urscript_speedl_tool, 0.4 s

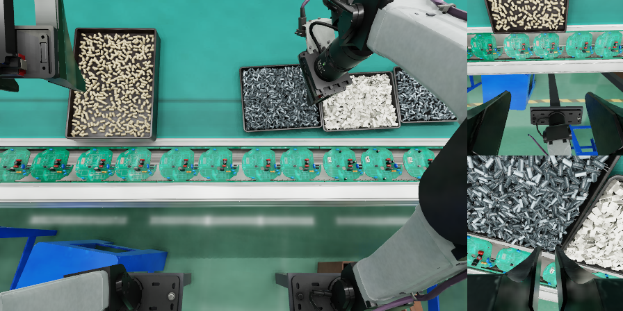R 184 462 348, -12 93 34, 94 0 35, 16. L -245 250 217, 2 89 46, 100 -1 -1, 87. Camera 558, 0 91 41, 100 0 0

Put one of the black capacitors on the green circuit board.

speedl(in_tool([0.001, 0.000, -0.001, 0.00, -0.01, 0.00]), a=5) # right
rq_move(209) # right
speedl(in_tool([0.000, 0.000, 0.000, 0.00, 0.00, 0.00]), a=5) # left
rq_move(0) # left
